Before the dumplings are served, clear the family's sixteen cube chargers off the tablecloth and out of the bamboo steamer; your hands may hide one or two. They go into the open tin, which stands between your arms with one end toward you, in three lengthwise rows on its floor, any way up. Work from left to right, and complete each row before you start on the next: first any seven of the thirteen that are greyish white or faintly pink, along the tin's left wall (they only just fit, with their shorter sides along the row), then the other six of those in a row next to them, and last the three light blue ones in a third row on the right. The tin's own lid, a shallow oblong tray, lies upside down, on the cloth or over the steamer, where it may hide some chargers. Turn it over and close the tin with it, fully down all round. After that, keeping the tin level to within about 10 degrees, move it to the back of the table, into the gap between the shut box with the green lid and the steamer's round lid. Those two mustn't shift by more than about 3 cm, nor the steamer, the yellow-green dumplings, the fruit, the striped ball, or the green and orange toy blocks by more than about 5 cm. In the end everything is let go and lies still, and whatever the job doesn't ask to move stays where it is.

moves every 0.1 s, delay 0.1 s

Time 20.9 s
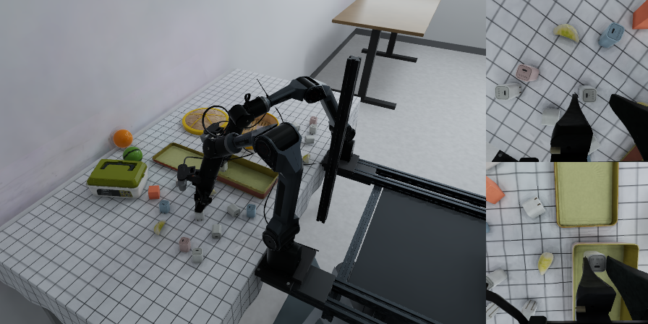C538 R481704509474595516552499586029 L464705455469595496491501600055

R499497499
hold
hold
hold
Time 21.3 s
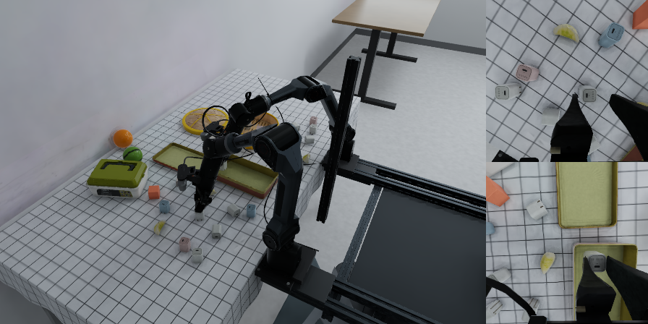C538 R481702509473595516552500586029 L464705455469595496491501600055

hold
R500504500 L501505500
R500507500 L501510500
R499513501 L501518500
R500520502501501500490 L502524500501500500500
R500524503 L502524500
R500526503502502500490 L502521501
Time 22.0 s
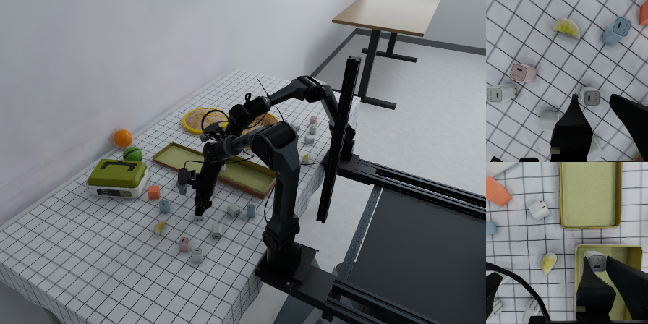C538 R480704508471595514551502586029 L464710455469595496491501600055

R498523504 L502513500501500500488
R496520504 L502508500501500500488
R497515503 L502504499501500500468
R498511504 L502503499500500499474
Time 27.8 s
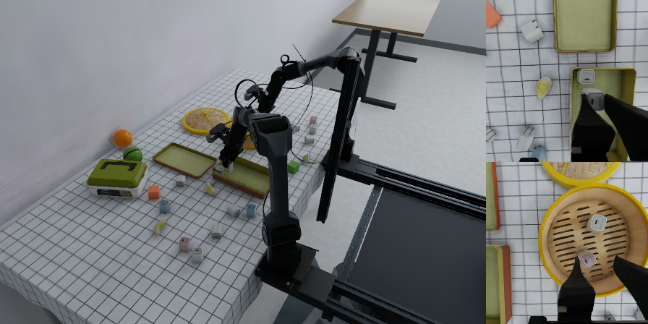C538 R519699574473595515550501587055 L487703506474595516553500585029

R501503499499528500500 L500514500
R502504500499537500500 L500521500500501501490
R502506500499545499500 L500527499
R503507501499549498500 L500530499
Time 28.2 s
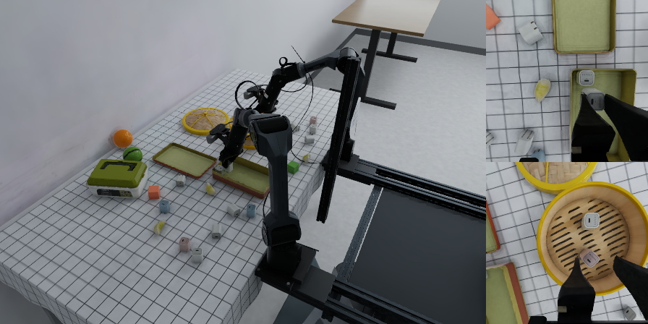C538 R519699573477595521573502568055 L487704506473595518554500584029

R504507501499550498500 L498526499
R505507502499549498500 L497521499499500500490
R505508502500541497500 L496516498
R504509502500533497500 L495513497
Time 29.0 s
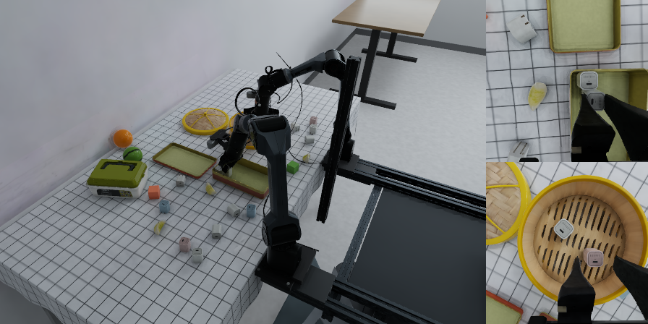C538 R519704573498596529600502499055 L486710507472594519555500583029

R502516502 L498510495
R502511502 L498509496
R502506503502500498467 L499506498
R503505503502500498467 L499502499
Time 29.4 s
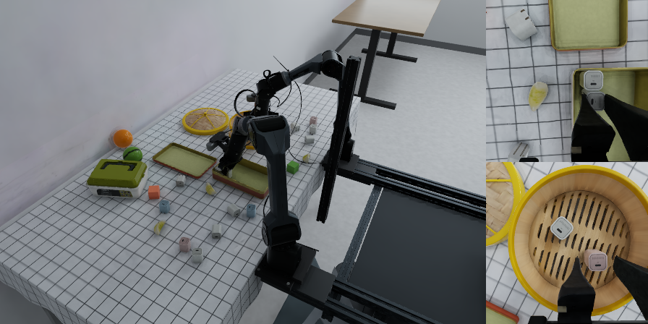C538 R519707573499596529600502499048 L486712506472595517555501584029

R503505502501500498476
R503505502501500498488
R503505502501500498489
R503505502501501498489
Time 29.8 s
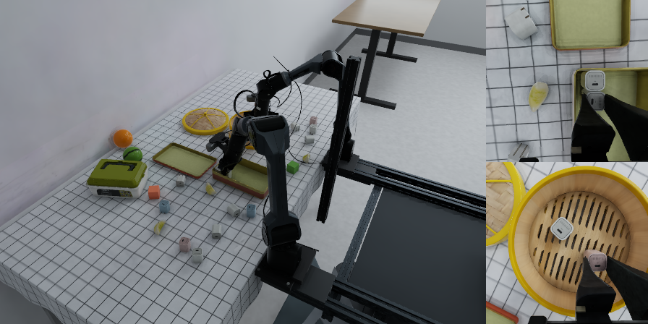C538 R519707573499596529600502499029 L486712506473595517554501584029

R502504501
R502504501
R502504500
R502503500
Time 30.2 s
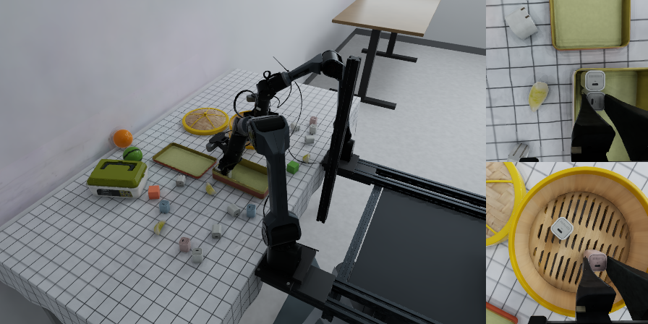C538 R519707573499595530600501499029 L486712506473595517554501584029

R502503500
R502503501
R501503500
R502503500
R502503500
R502503501
R502503500
R502503500
R502492500 L500500500500500500514
R502480500 L500500500500500500506
R500463499500499499490 L500495500
R498446498 L500491500
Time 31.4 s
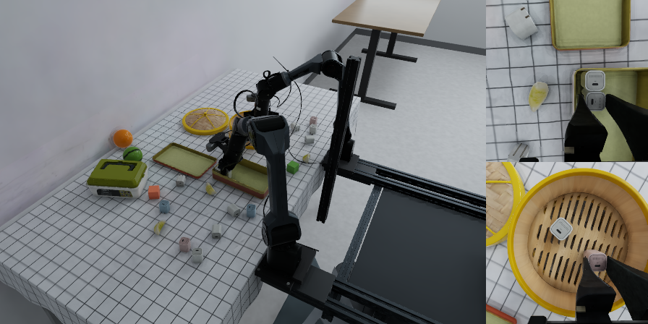C538 R520706573501595531600499499029 L486712506473595517554501584037

R488442488499493503490 L499480499
R481444478499488505490 L498468498501499500500
R472460463499481505490 L489467489501492499500
R466472452499476504490 L480472480500485498500
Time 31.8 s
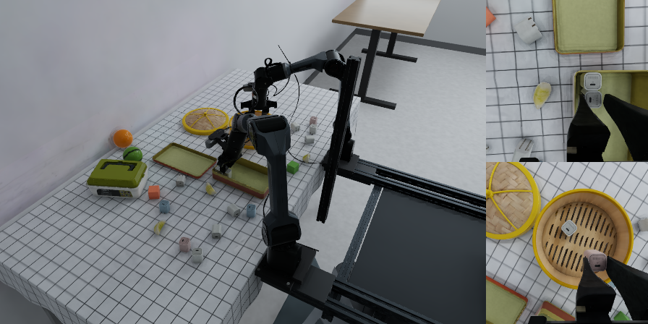C538 R515693570499595531600499506029 L485707506472594517553501585035

R462482440499472503490 L469481466500475497504
R460489432499470502490 L463486456500468496500
R463495423499468501490 L459488444501461496509
R467498417499467501490 L459490434500457496507
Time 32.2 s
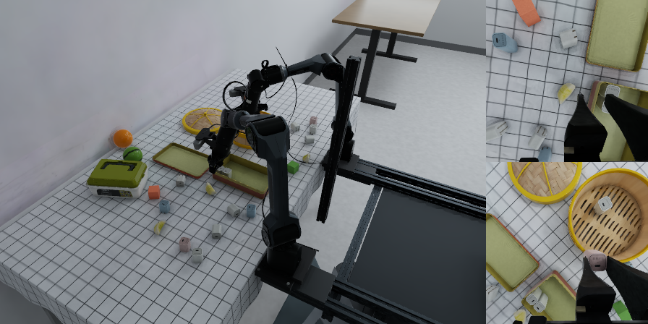C538 R503690551488595529593501536029 L473701495469595509529500596040

R474501414499468501490 L463493424500452496511
R478503413499468501490 L466494418500449496507
R485507418499471502490 L474497415500448497506
R489509422498473503490 L480498414500447498500
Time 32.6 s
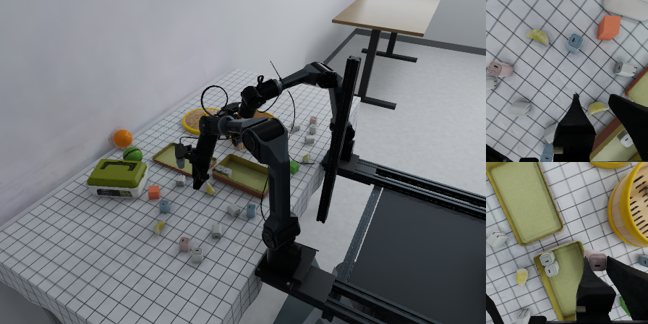C538 R495695524482595524575497566029 L459698471471595494476499597052

R493511435497478504490 L490501417500449498500
R494510446497482504490 L495502419500450499500
R495504465497489504490 L502505427499455500500
R496499480497494503490 L506506434499458500500
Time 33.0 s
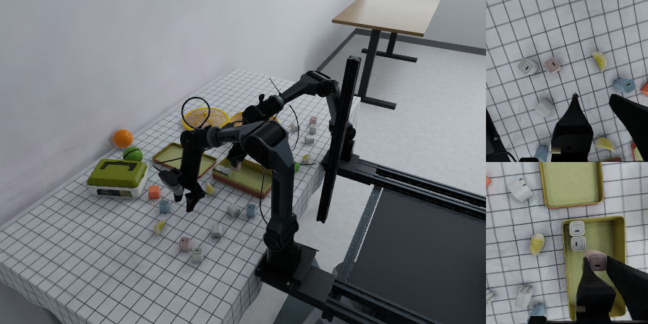C538 R495703505477595519557497582029 L454699444479596480427499568054

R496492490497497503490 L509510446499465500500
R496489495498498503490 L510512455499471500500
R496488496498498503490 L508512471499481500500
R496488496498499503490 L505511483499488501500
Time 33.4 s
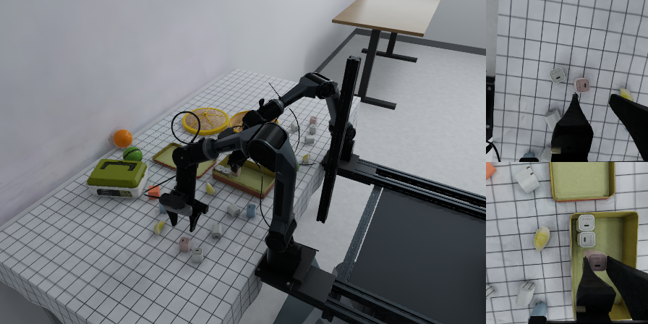C538 R494705502476595518555498584029 L457702426489595472406499535054

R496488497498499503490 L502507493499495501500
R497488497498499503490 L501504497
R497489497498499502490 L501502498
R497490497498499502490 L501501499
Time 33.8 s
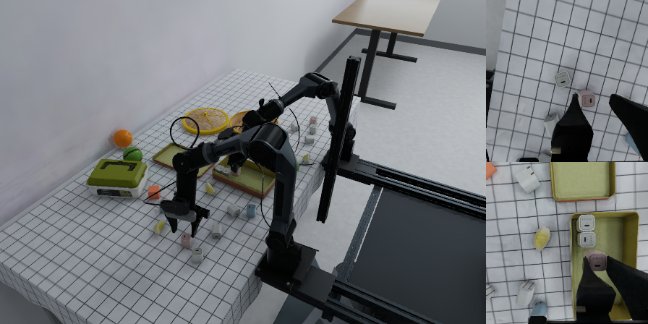C538 R494705502476595518554498584029 L457704423489595471404498528054

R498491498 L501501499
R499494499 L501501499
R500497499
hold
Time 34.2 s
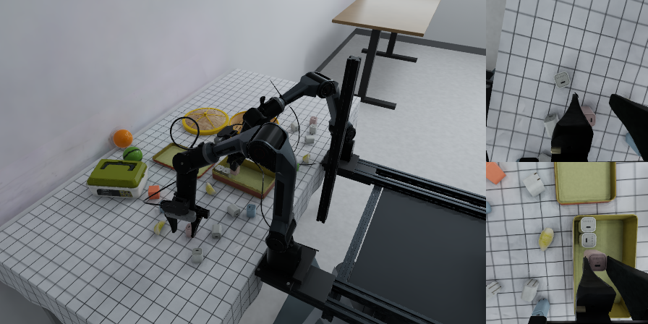C538 R493702501474595516553500585029 L457704423489595471404498528054

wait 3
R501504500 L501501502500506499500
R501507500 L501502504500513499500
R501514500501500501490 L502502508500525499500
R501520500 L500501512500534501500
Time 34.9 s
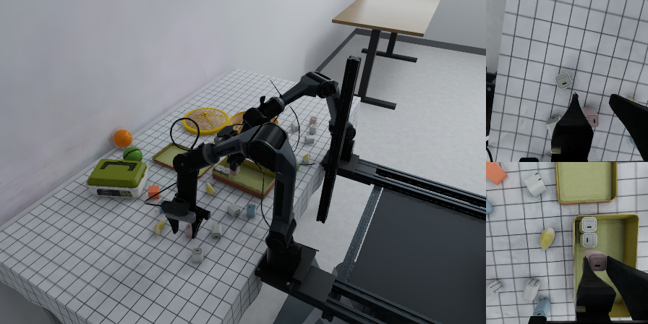C538 R493703501474595516553501585029 L458705423490595471406500534054

R501524501 L499500517500544502500
R500525501502500501490 L498499520500550502500
R498523501 L498499522501554502500
R496521501 L498499524501556502500
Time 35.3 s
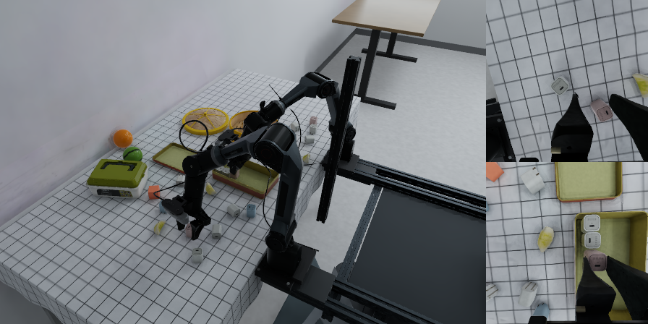C538 R493707501472595516553502585029 L459706426480595477430503571054

R496515502 L499499525501556503500
R496511502 L500499525502555502500
R497508502 L500498523502549502500
R497506502 L499498521502545503500
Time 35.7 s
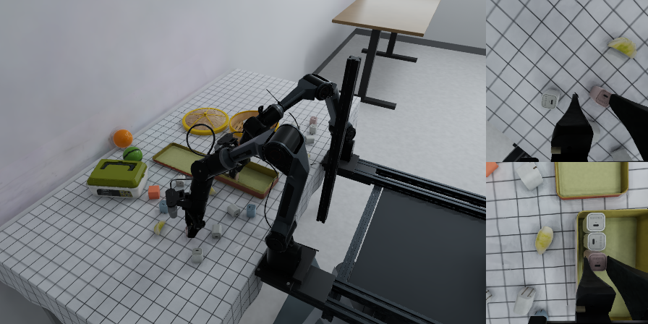C538 R492710501472595516553501585029 L460708432472596492484503599054

R498506502 L498500517502534503500
R499506501 L498502513502526503500
R499507501 L497506510503515503500
R499507502 L496511507503508503500
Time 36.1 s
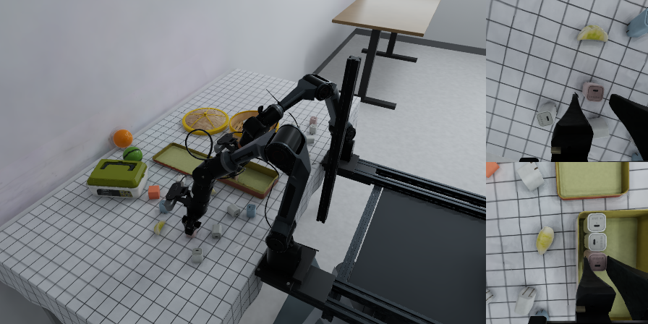C538 R492710501472595516553501585029 L461709436472596504522502598054

R499506501 L496513505502503503500
R499503501 L496513504
L496508504502500502494
L496503504502500502494
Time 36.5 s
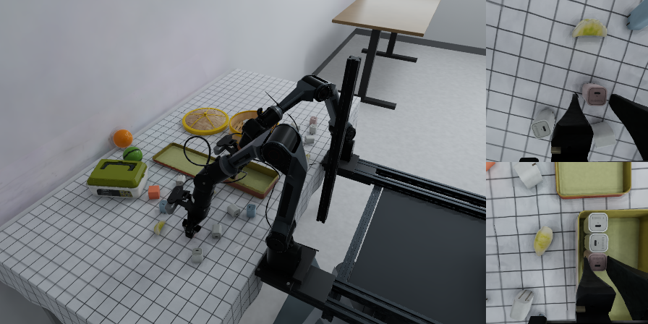C538 R492712501472595517553500585029 L461714437472596506526501597053

L496500504502500502465
L496499503501500502468
L497499503501500502482
L497499503501500501488
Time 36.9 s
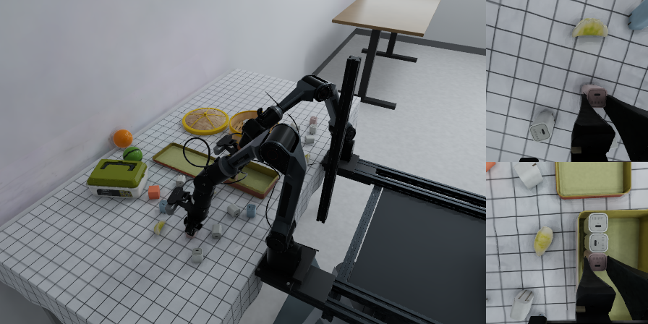C538 R492712501472595517553500585029 L461714437472596506526501597029

L497499503501500501488
L498499502501500501488
L498499502
L499499501
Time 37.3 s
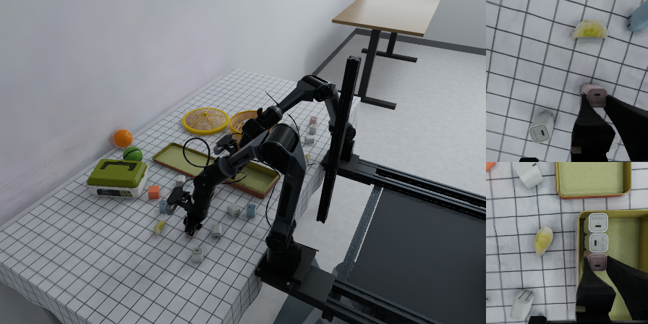C538 R492712501472595517553500585029 L460714437471595507526501597029

hold
hold
hold
R500500500500500501514 L500489501
R500500500500500501506 L500478501
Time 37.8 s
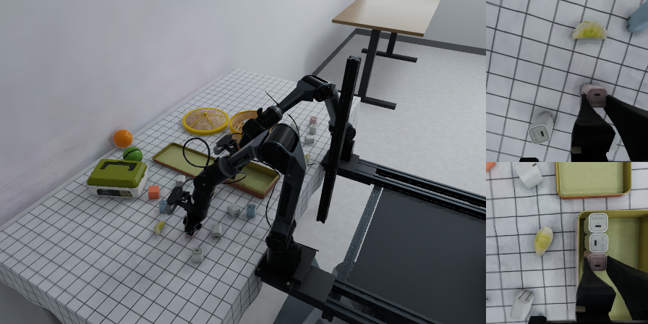C538 R492712501472595517553500585031 L460714437471595507525501597029

R500495500 L500463500
R502490501 L499451500
R503475501 L501455504
R503461501 L502463507500501500490
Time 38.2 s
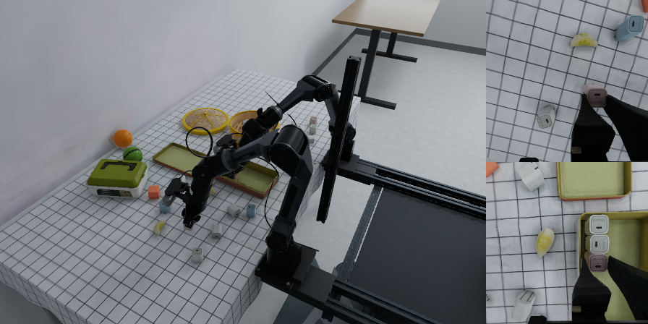C538 R491711501471594517553501585035 L460704438471595507525501597029

R503455502 L505472520500503499490
R503458504 L507475533500505499490
R501469517499501498500 L513475548500507499490
R498478531499502497500 L517476556499508499490
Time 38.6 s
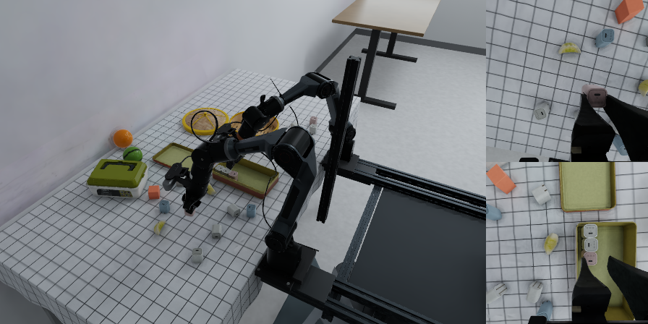C538 R490699502470594517553501585035 L461696446472596509530499595029

R495480550499503497509 L526481564498508498490
R494479562499504497509 L532484568498508498490
R498477573499504497511 L542491568498508499490
R502478580499505497507 L547497567499508501490
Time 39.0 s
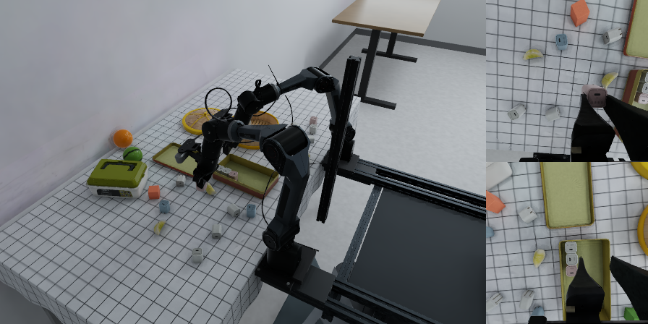C538 R487693518473595518557500582045 L470690468475596512541499591029

R509483585499505497508 L552505561499507502490
R514487587499505497505 L554510556500506502490
R520494585499505498500 L551517546500505502490
R523498582499505499500 L547522539501505503490
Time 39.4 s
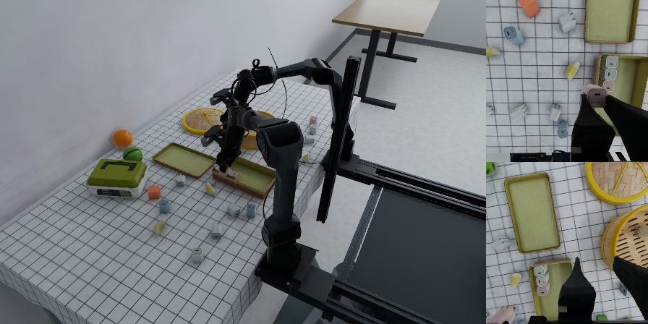C538 R489688547477595520563499578054 L488693488476596513550500587029

R526503574499504501500 L533523528502503503490
R527506568499504502500 L521521519502502503490
R527513558500503502500 L509514509
R525518549500503503500 L503508503
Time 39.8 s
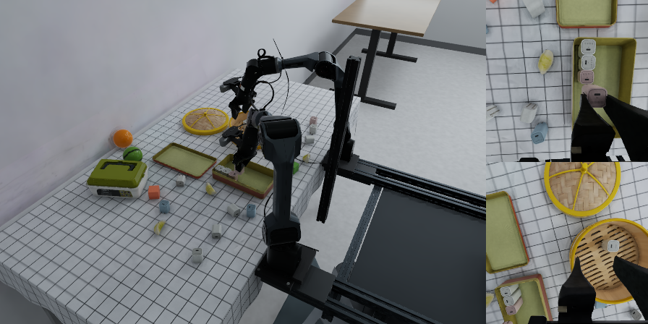C538 R498690573480596521568499573054 L499701498475596516553500585029

R520521536500502503500 L499503500
R515521525500502503500
R507515512
R502508504
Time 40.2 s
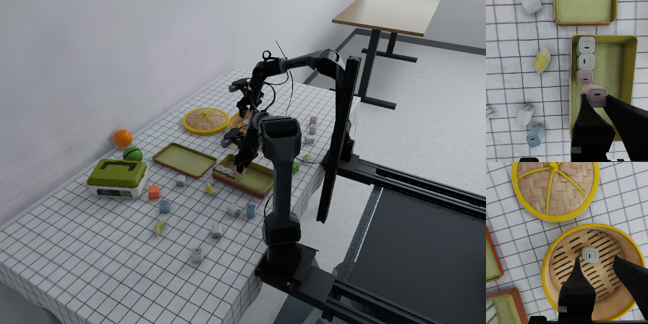C538 R505697586480595522571499571054 L500702498475596516553500585029

R499502500
hold
R500499498
R500499498
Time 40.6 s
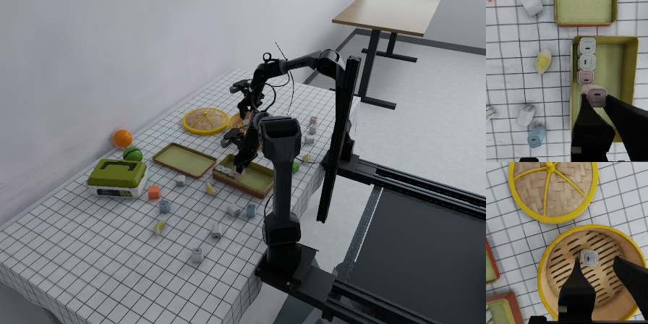C538 R505699587478595522571500571054 L500702498474595516553501585029

R500499498
R500499498
hold
hold
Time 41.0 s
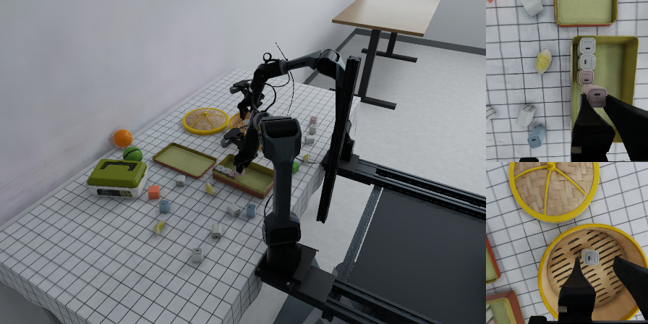C538 R505699586478595521571500571054 L500702498474595516553501585029

hold
hold
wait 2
R500506500 L503501499
R501511500 L505502497
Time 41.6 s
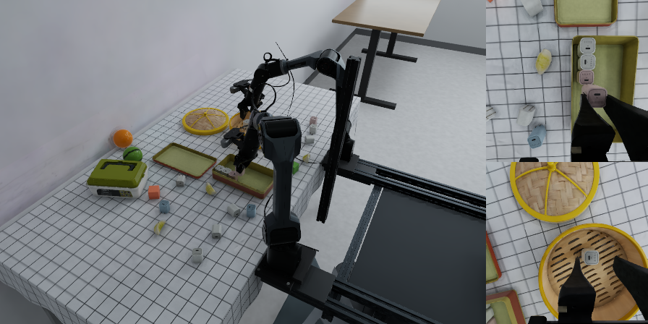C538 R505699586477595521571501571054 L500702498474595516553501585029

R501520500 L506503497
R501526501 L505502498501501500490
R501527501 L502502500
R501526501500502499500 L501503502
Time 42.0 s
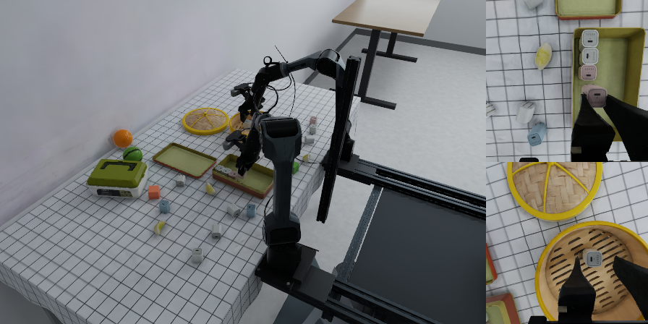C538 R505703586476595522570502571054 L501704496474596514554502584029

R501518501500502498489 L500508503
R500511501500501498489 L500513503
R500507501500500498468 L499518503
R500506500500500499473 L499521502
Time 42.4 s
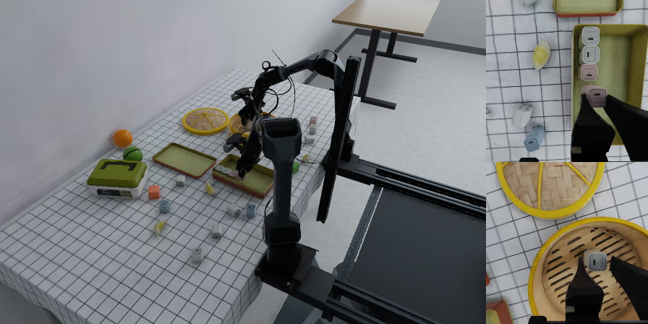C538 R506708586477595522572502570038 L502707497474595516554501584029

R500506500500500499486 L497518503
R500506501500500499489 L494513503
R501505500500500498489 L492507503
R501505500500500498489 L492503502
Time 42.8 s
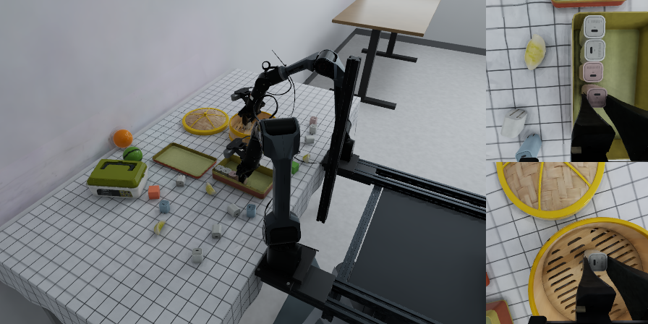C538 R506708586476595522572502570029 L502713497474595516555501584029

R501505500 L493502501
R501504500 L495501501
R501504500 L496501501
R501504500 L497500501
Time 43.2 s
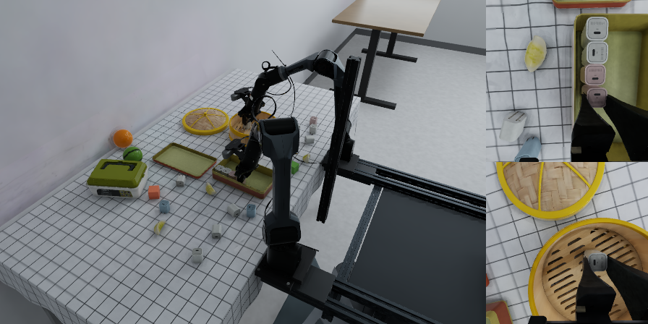C538 R505708586476595522571502570029 L501713497474595516554501584029

R501504499 L497500501
R502504499 L497500501
R502503499 L498500501
R502503499
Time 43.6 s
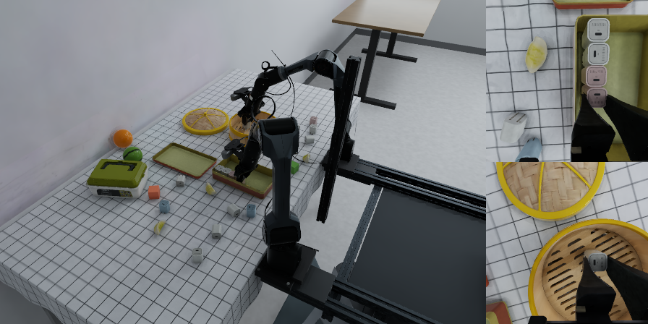C538 R505708587476595522571501570029 L500713497474595516554501584029

R502504499
R502503499
R502503499
R502503499
R502503499
R502492499 L500500501501500500514
R502480499 L500499501501500500506
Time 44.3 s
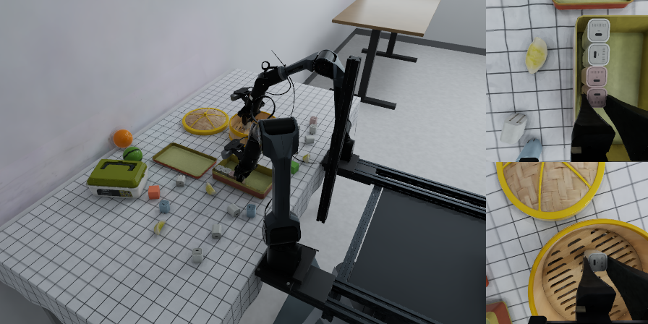C538 R505708587477595522571501570029 L500713497474595516554501584031

R503461499 L500495500
R502443499 L500490499
R497436494500499503490 L500477498
R494435488500499505490 L500463498
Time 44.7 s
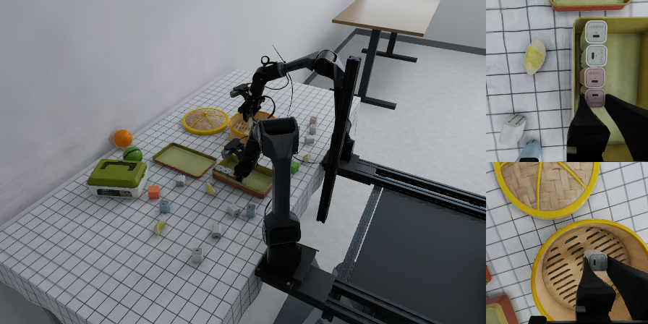C538 R506701587482596521572498570029 L500712498474595517555500583035

R490452473500498504490 L489461490499497499500
R486468460499497503490 L480466481499495499500
R482479445498496503490 L465476467498492498500
R480483437499496502490 L457482457498490498500
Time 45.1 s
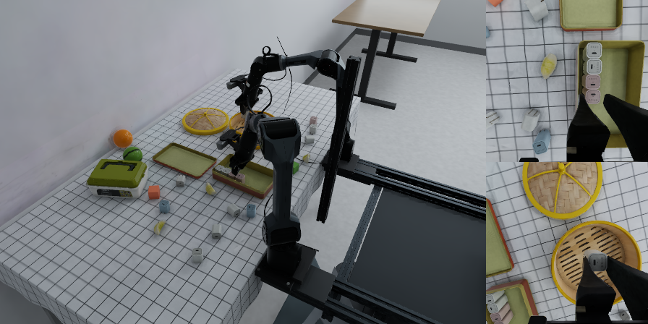C538 R503691579481596520570499572029 L494702495473595516553500585035

R482487427499495502490 L451486444498488498509
R484490420499495501490 L450489433498487497509
R490493414499495502490 L454491422498486497512
R494494410499495502490 L459492416499485497508
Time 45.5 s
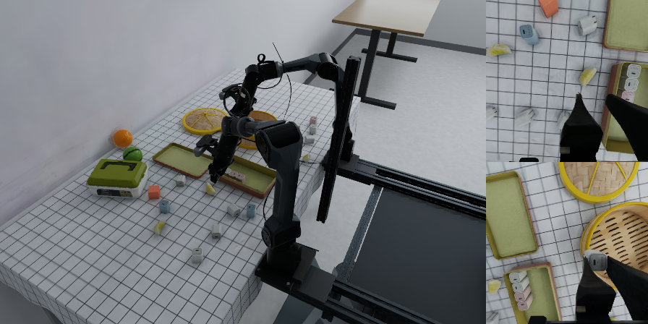C538 R497691555481597518565498576029 L476697477472595511540501592045

R502497409500496503490 L470495412500485498507
R507498410500496503490 L478498411500485498500
R513500415500496504490 L489502415501485499500
R517500420499496504490 L495504420502485500500
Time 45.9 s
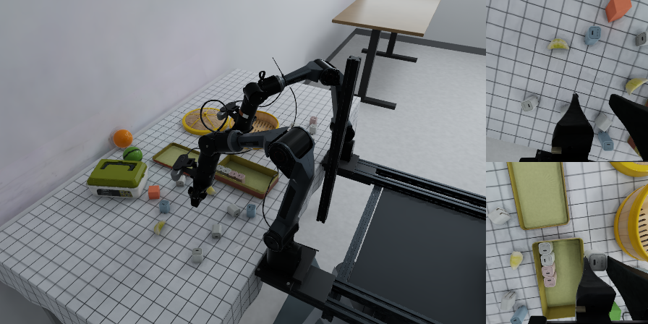C538 R497694524480596518559497581029 L465695448473596504522502598054

R520503429499497505490 L502506430502486502500
R520505437498497505490 L507508437502488502500
R517508450498498505490 L510514449501490502500
R515511461498498504490 L511518458501491502500
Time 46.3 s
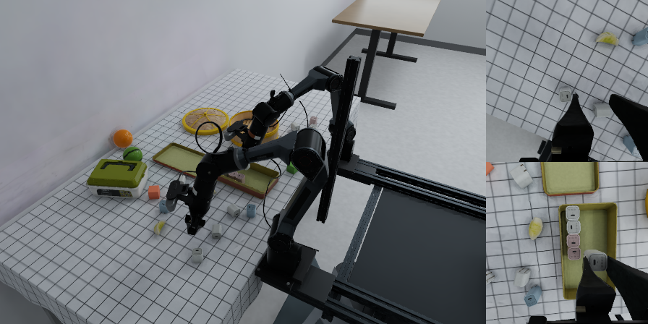C538 R504699501477596518555497583029 L464697423472596500505501600054

R509508477498499504490 L509519473501493502500
R504503489498500503490 L507517483501495502500
R500496496498500503490 L504511494502498502500
R499491498498500503490 L502506499
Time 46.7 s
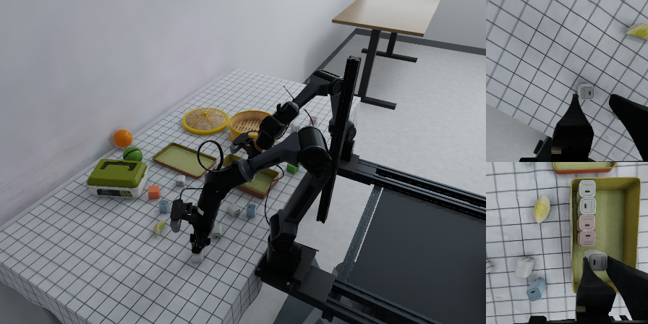C538 R507705494475595518554498584029 L467703413471596498498501600054

R499490499 L501503502
R499489499 L502502502
R499489499 L503502502
R499489499 L503502502
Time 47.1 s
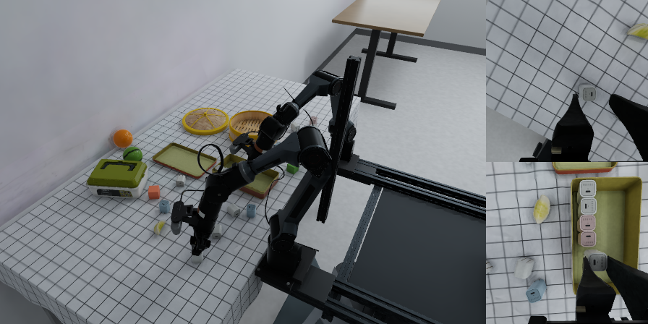C538 R507705494475595518554498584029 L467704413469595499498501600054

R499490499 L502501502
R499491499 L502500502
R499493499
R500496500
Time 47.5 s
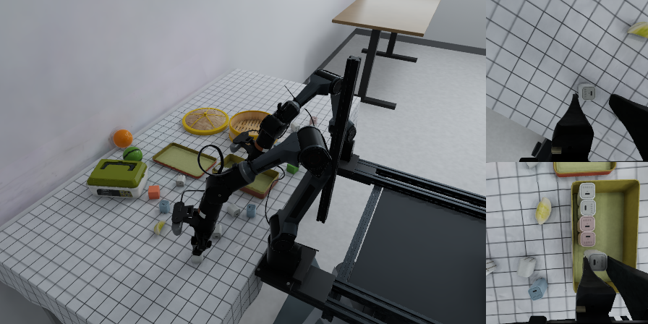C538 R507703494474595517554500584029 L468705413470595500498500600054

R500498500
hold
hold
hold
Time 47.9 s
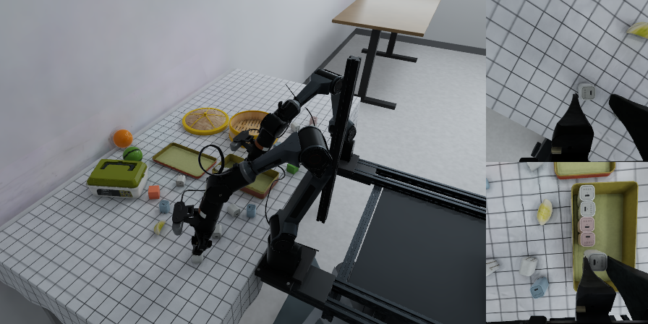C538 R507703493473595517554501584029 L468704413470595500498499600054

R500504499 L500506500
R500508499 L499511500
R500514499 L498519500499499500500
R500520499501500501490 L498525500
R500523499 L498525500
